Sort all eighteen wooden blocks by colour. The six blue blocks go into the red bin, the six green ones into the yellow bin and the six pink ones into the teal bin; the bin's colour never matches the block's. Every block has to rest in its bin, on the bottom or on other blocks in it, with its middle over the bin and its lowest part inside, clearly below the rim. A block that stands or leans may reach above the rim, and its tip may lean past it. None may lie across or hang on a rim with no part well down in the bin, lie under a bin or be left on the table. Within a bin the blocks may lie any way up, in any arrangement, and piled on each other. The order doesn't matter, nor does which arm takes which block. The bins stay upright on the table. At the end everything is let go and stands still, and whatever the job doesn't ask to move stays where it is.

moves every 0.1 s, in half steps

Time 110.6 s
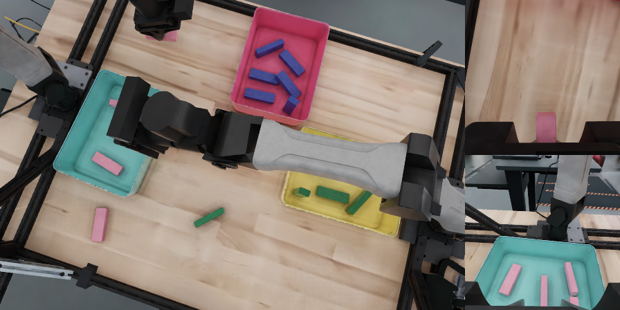C580 R451647285414547523524498597045 L455668351532595498489501401020

R569490414507470464500 L478456434497488505490
R566492413508466466500 L475462430498484507490
R564486412507464470500 L472464429500484506490
R562476412508464474500 L470470428501484508490
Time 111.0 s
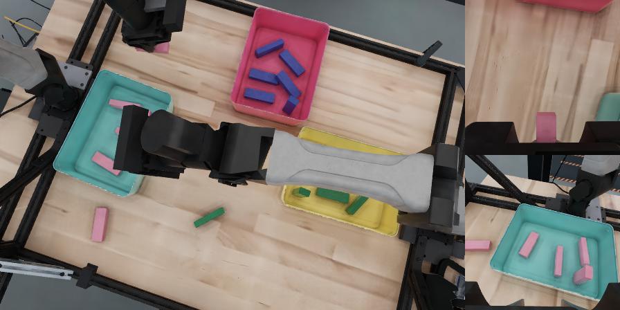C580 R461648274424564514511492599045 L452660338532595497490500400020

R561470410508462474500 L470474428501486508490
R560476408506460475500 L470482428500488506490
R555480410507460477500 L469486426500492506490
R550480414506460479500 L467492425500496506490
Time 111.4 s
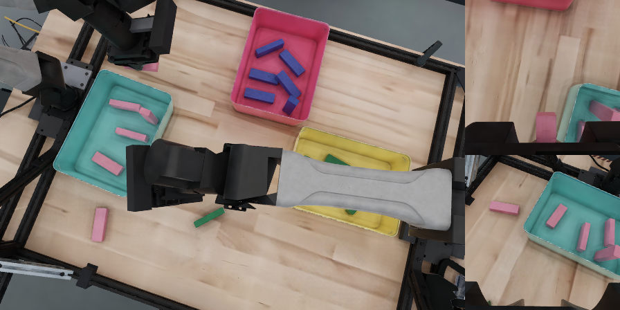C580 R473651262438578504492489599045 L448656325531595495488499401020

R548478415504458482500 L467496425502498506490
R538490422503460482500 L465502425502500506490
R534506430501464483500 L463506426502502506490
R527526436501466483500 L464508428502506506490
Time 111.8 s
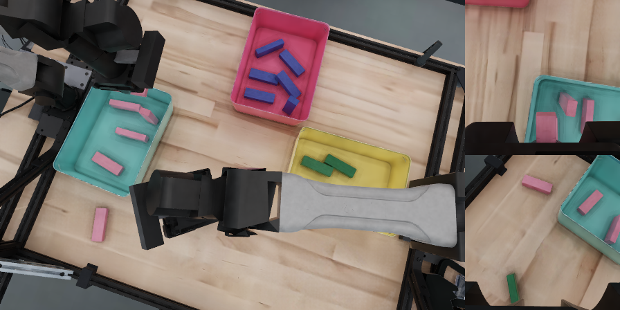C580 R480652252449586496475489596045 L442655310530595492479499402020

R531554439499466477500 L464510428502508506490
R525576448499466473500 L462514428503510503490
R520596453498468469500 L462516428503512503490
R511602463498474473500 L459520433503512501490
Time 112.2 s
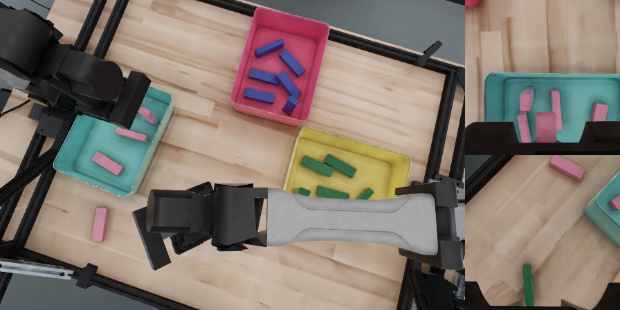C580 R483660247461592491461492592045 L436656297528595487464498407020

R507592470497480478500 L462522435503512501490
R506570475497484484500 L461530439502510499490
R507552477496488489500 L461536445502508499490
R508536479496490493500 L473528469
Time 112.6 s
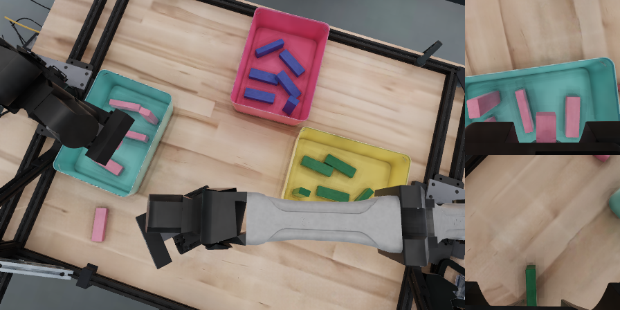C580 R484669246468594490457495590045 L429661286526595483451497413020

R510536478495492491500 L479532482504494501490
R512542479494492489500 L486536484504494501490
R514542479494492489500 L486532490507494502490
R515546480494492489500 L489532497508494504490
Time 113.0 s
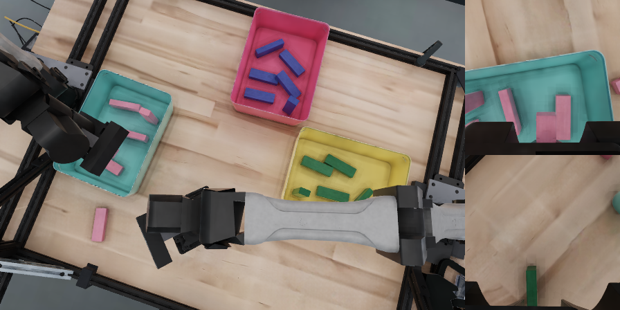C580 R484670246469594489457496590045 L426665282526595481450497414020

R513544481495492491500 L493534498508494504490
R515544482496494489500 L494530502509494503490
R518550484496494487500 L493528504509496503490
R520554485496494487500 L497526503507496502490
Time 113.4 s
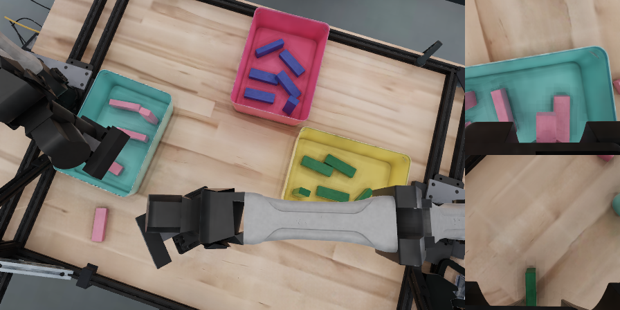C580 R483671245468594489456496590045 L425668282525595482450497414020

R520552485496494487500 L497522505507496502490
R520546485496494489500 L497524505507494502490
R520546485496494489500 L501524502507494502490
R522546484496494487500 L503526503507494502490
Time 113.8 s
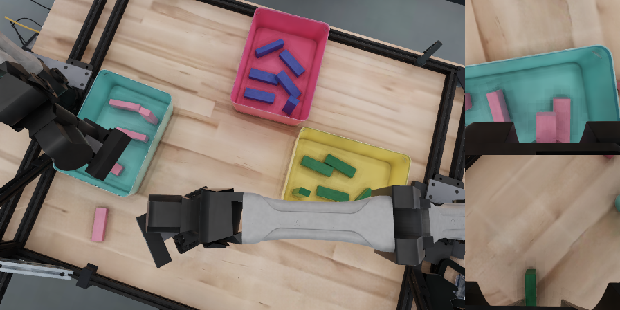C580 R483672246468594489456496590045 L425671281526595482450497413020

R520544485496494487500 L503526503507494502490
R520542485496494487500 L502520506506494500490
R518538486496494489500 L500516506507494502490
R516530486497496491500 L500512506507494502490
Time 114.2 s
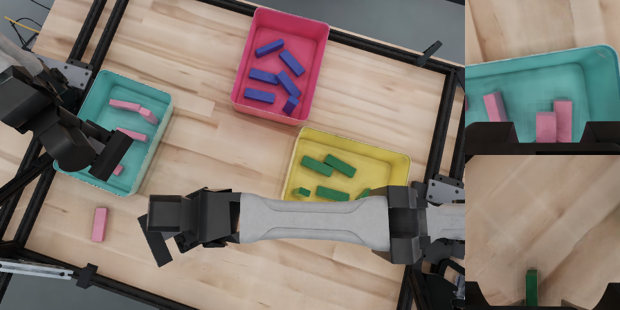C580 R484674245470595488456497590045 L426673281526595482450497413020

R516526486497496491500 L502510506507496502490
R515524489497496492500 L500510506507496502490
R512520492498496494500 L500508506506496500490
R507512496 L501506504504496501490
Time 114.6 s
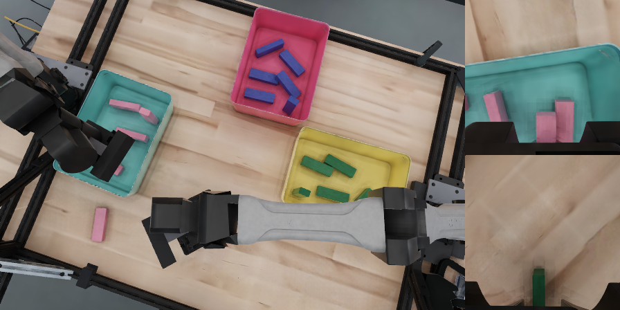C580 R486677244474596487454500589045 L426673281525595484451498413020

L501504504
hold
R496498501
hold
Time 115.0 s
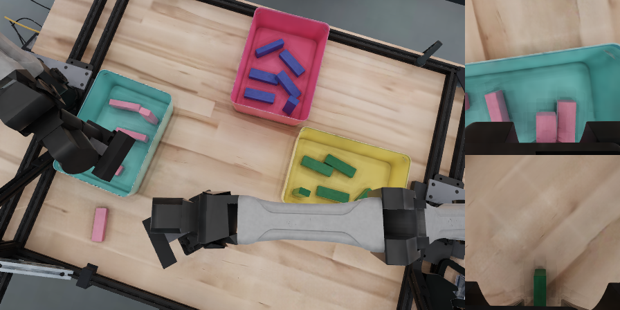C580 R486678244474596486454500589045 L426674282525596485452499412020

hold
hold
hold
R500496500500502500467 L500500500500500500518
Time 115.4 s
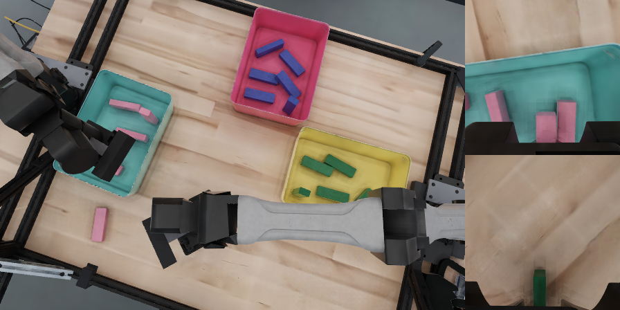C580 R486678244474596486454500589038 L426674282525596485452499412022

R500496500500502500467 L500500500500500500518
R500496500500502500476 L505488490496500495514
L512474479491502490500
R491476505502502506500 L506448479489506491500
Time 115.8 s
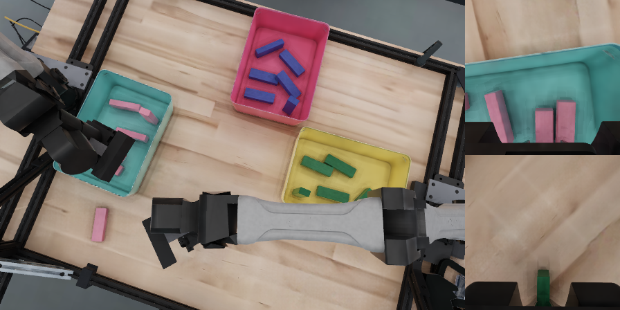C580 R486678243474596486454500589012 L425673282526595485452499412039

R482454510502504512500 L501422479489510491500
R490420514501504515489 L499412465494524494500
R497386518501504516490 L498414450497536497500
R514366523500512513490 L498432444497544499507
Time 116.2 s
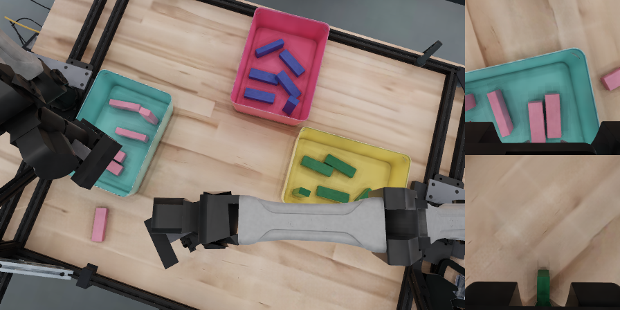C580 R489676243477596486454502589012 L424663278524595483443500418039

R521350527501518515490 L500448441497548499507
R511358526501518516490 L499460452497542499505
R526378534502524512490 L498464442497548499500
R545400540503530503490 L500466430496552501500
